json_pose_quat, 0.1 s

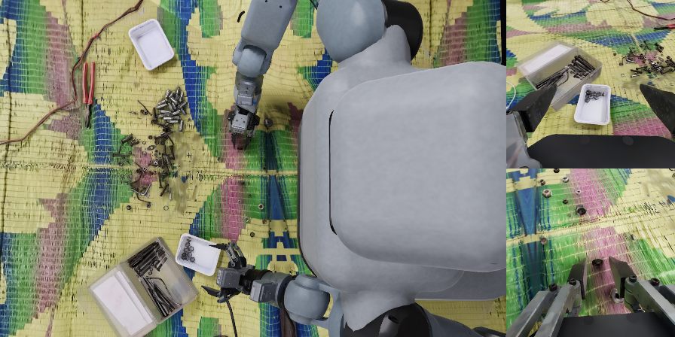R 212 -120 22, 13 71 -70, 98 -18 0, 30. L 292 202 223, 79 -14 -59, -18 -98 -1, 101. Camera 174 20 1358, 0 -6 -100, -100 0 0
{"right": {"position": [0.212, -0.120, 0.022], "rotation": [0.251, -0.708, -0.589, -0.299], "gripper": 0.030}, "left": {"position": [0.292, 0.202, 0.223], "rotation": [0.038, 0.888, -0.081, 0.450], "gripper": 0.101}}

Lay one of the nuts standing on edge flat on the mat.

{"right": {"position": [0.212, -0.121, 0.015], "rotation": [0.250, -0.706, -0.591, -0.299], "gripper": 0.029}}
